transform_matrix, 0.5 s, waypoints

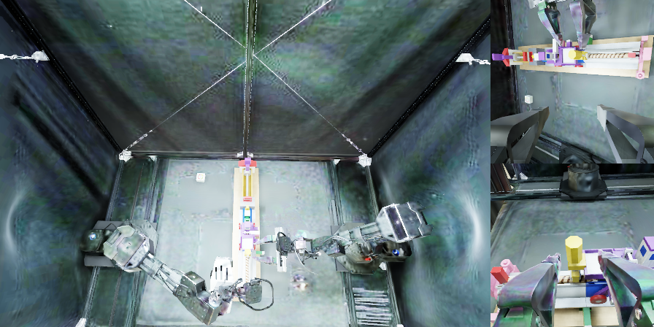R -42 -50 176, -3 96 -28, 100 3 0, 38. L -120 58 299, 50 -14 -86, -87 -1 -50, 56. Camera -208 17 1216, 45 -1 -89, 2 -100 2
right matrix: -0.007 1.000 -0.030 -0.042 0.281 0.031 0.959 -0.050 0.960 -0.002 -0.281 0.176; gripper: 0.038
left matrix: -0.056 -0.866 0.496 -0.120 -0.990 -0.015 -0.137 0.058 0.126 -0.499 -0.857 0.299; gripper: 0.056

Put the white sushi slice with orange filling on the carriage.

right matrix: -0.013 0.999 -0.033 -0.043 0.281 0.036 0.959 -0.055 0.960 0.003 -0.281 0.180
left matrix: -0.055 -0.866 0.496 -0.120 -0.990 -0.016 -0.137 0.058 0.127 -0.499 -0.857 0.299; gripper: 0.057
